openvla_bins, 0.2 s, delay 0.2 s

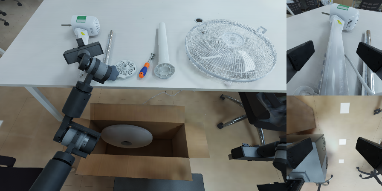R 503 325 734, 1 52 85, 100 5 -4, 86. L -306 -246 728, -35 -44 83, 91 -36 19, 86. Camera 1331, -1 -51 -86

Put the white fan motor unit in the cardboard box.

128 128 128 128 128 128 255 127 128 131 129 127 129 255
